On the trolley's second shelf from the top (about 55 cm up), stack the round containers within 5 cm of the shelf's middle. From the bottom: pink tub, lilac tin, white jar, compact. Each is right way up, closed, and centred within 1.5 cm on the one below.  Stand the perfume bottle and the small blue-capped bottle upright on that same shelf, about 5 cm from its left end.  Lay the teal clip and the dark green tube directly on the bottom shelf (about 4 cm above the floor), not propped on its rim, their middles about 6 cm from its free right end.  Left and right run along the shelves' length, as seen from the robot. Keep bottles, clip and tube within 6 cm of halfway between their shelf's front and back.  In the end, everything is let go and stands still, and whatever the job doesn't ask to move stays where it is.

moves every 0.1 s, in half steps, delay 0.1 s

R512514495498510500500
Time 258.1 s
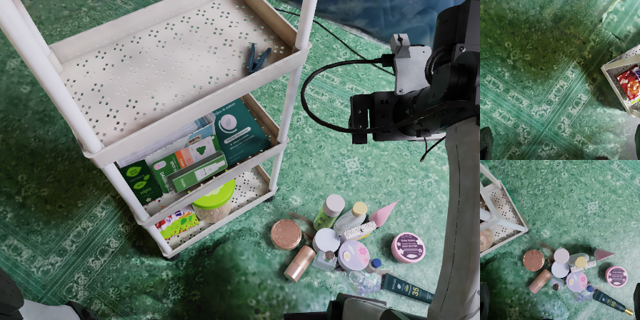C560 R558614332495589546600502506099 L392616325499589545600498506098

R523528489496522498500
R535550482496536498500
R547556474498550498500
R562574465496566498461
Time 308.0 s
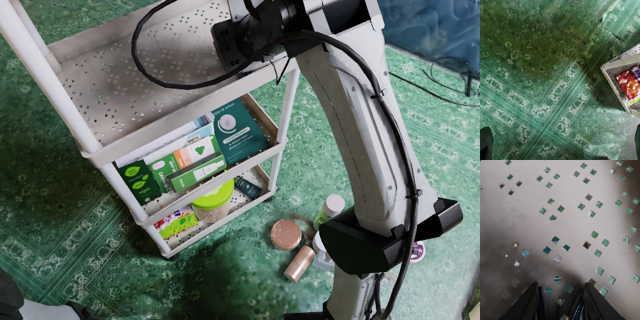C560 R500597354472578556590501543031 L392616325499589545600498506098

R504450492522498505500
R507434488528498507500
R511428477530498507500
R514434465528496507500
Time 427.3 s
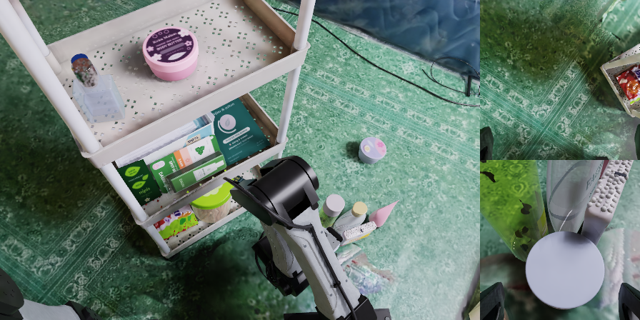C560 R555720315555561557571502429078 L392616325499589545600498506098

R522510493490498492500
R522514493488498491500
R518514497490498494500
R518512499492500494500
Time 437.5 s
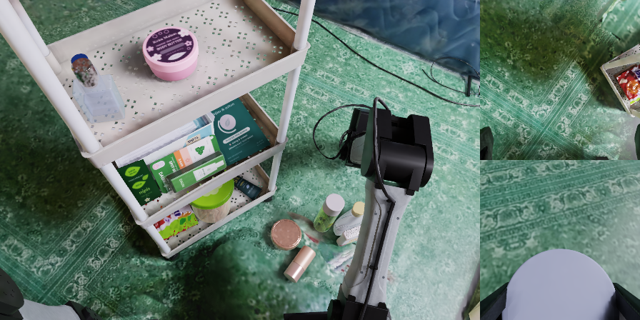C560 R605713387563561548562499421065 L392616325499589545600498506098

R499482522508498502500
R499482522508498502500
R499482522508498502500
R499482522508498502500
R499482522508498502500
R497486516
R498490510
R498492506
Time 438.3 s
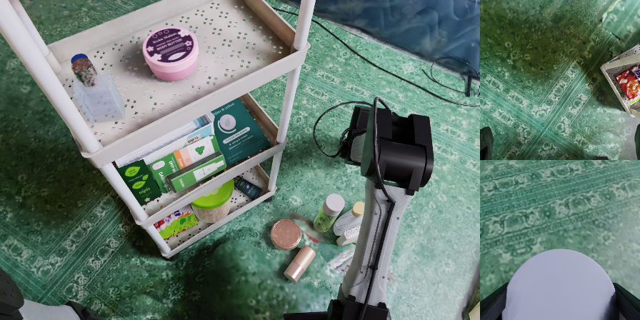C560 R605712389562560550562502421065 L392616325499589545600498506098

R498492506
R498492506
R498492506
R500492506
R500492506
R500492506
R500492506
R500492504
R500492504
R500494502
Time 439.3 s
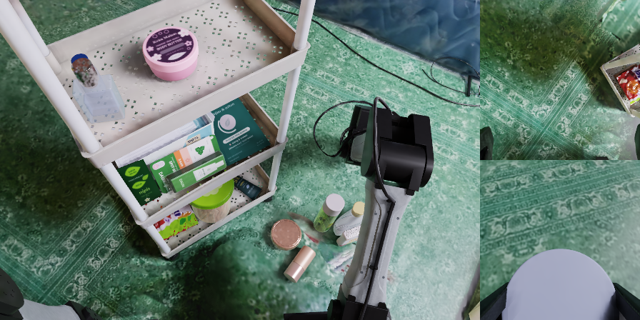C560 R605711389562560551562502422065 L392616325499589545600498506098

R500494502
R500500502500500498500
R500506500
R500512498498500498500
R500518496
R500524496496500496500
R500530494494500496500
R499536488492500496500
R495540482490500498500
R495538478490500500500
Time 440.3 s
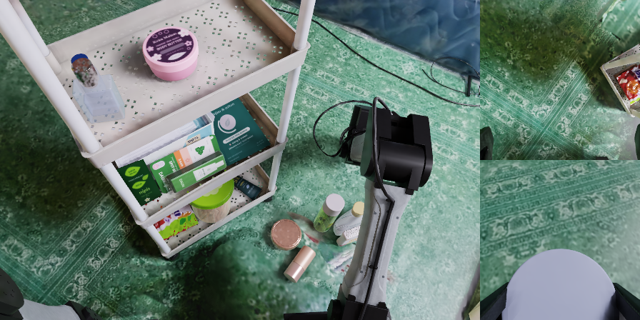C560 R605712390562560551562503422065 L392616325499589545600498506098

R493540476488498499500
R493544472486498499500
R491548470486498501500
R490552465484498501500
R488556461484498503500
R488556461484498503500
R486560461482496503500
R486564459482496503500
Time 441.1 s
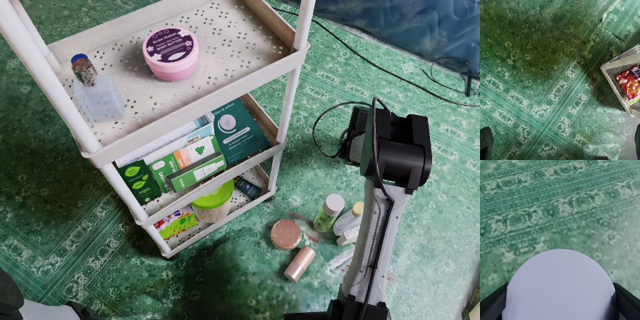C560 R604713389561560551562503422065 L392616325499589545600498506098

R484564459480496505500
R484566457480496505500
R484568455480496505500
R482572453478496505500
R482576449478496505500
R481580447476496507500
R481584445474496507500
R500500500500500500500
hold
R498504498
R498504498
R498504498498500500522
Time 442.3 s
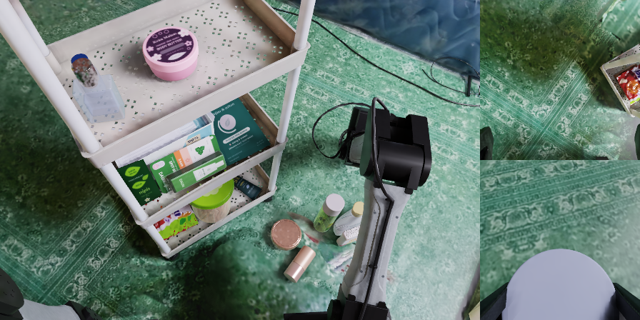C560 R604714389561561551563502422065 L392616325499589545600498506098

R498504498498500500522
R498506496498500500512
R498506496
R498506496
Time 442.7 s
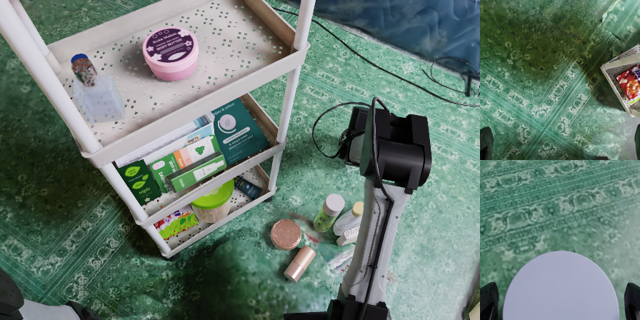C560 R604713390561561551563502422086 L392616325499589545600498506098

R498506496
R487488483
R477468473498502498500
R456444456
R445426445
R423422428496492502500
R408430413490482506500
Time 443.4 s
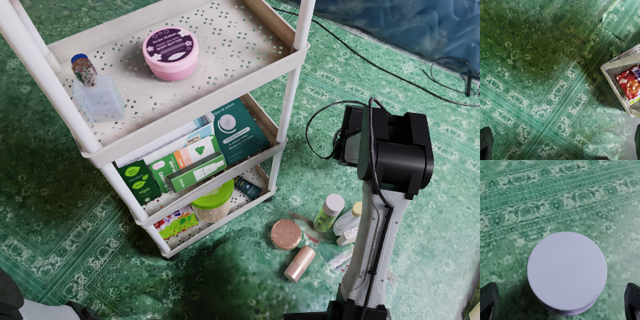C560 R596705385559561552565502424086 L392616325499589545600498506098

R399444397482472505512
R391452395480464505512
R387466388478456505506
R387472388478450505500
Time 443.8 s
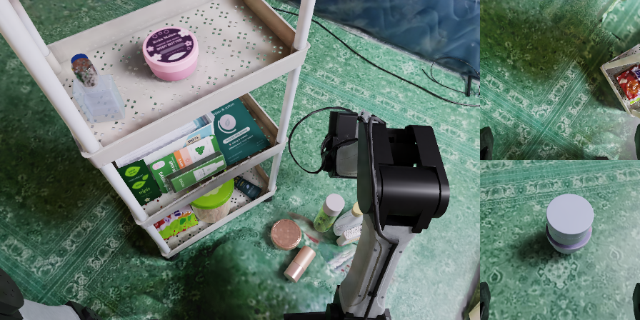C560 R579693370550567555575499434098 L392616325499589545600498506098

R387482386476444505500
R386488384478442503500
R384496384478436503500
R382502382478434501500
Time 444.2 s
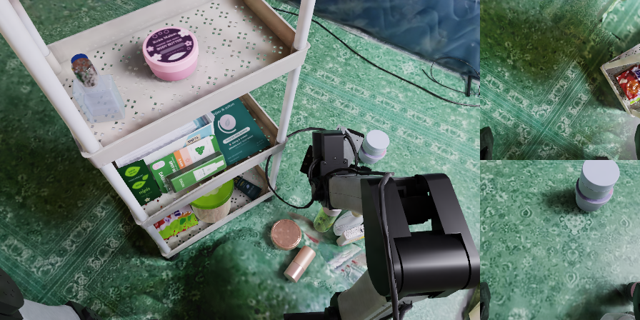C560 R560686352532574560590496457098 L392616325499589545600498506098

R384516384476430501500
R381528386474426503500
R401566389466428502500
R419596392458430504500
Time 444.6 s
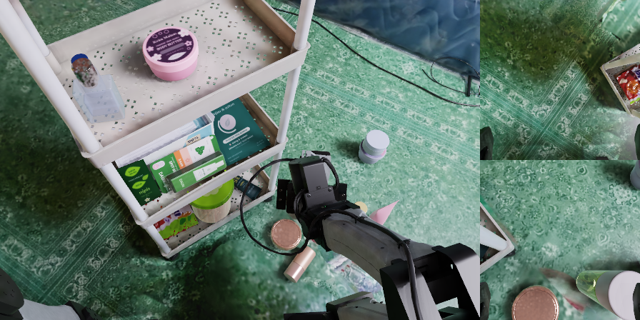C560 R540686335508580559600495493098 L392616325499589545600498506098

R457630398450440502500
R483648405446448501500
R499634432456458502500
R510612454466468504500
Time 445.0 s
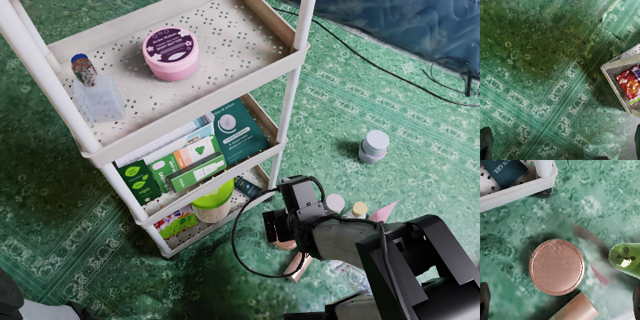C560 R532702324493591542598498521098 L392616325499589545600498506098

R507584472478476505500
R505572476482482503500
R497552484488488501500
R497538488492494502500
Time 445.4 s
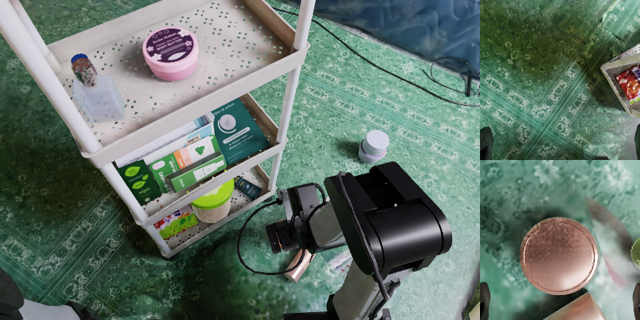C560 R534716321489594531595502530098 L392616325499589545600498506098

R496524490
R499516488
R499510488496498500500
R498506492498498500500
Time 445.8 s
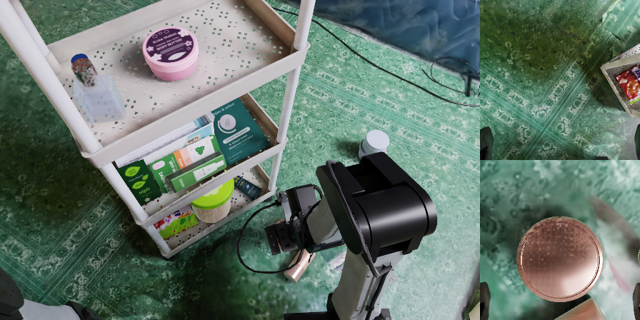C560 R533718322489595530595502531098 L392616325499589545600498506098

R500506492
R500506492
R500506492
R500506490
R500506490
R500506490
R500506490
R500506490
R500506490
R500506490
R503506488
